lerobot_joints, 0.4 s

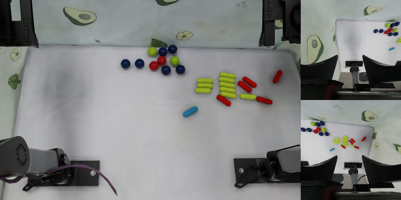R joints 13 85 107 -85 5 8, 279 -257 296, 46 1 -89, 6 -100 2, 87. L joints 12 85 110 -87 6 10, 272 355 305, 46 -1 -89, 0 -100 1, 87. Camera -52 54 819, 33 -1 -94, -1 -100 0
{"right_j1.pos": 13.1, "right_j2.pos": 85.1, "right_j3.pos": 107.0, "right_j4.pos": -84.6, "right_j5.pos": 5.3, "right_j6.pos": 7.9, "right_grip.pos": 100, "left_j1.pos": 12.1, "left_j2.pos": 85.3, "left_j3.pos": 109.7, "left_j4.pos": -87.5, "left_j5.pos": 6.2, "left_j6.pos": 10.3, "left_grip.pos": 100}

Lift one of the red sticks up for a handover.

{"right_j1.pos": 1.4, "right_j2.pos": 78.5, "right_j3.pos": 79.4, "right_j4.pos": -75.1, "right_j5.pos": -10.7, "right_j6.pos": -36.4, "right_grip.pos": 36, "left_j1.pos": 12.1, "left_j2.pos": 85.3, "left_j3.pos": 109.7, "left_j4.pos": -87.5, "left_j5.pos": 6.2, "left_j6.pos": 10.3, "left_grip.pos": 100}
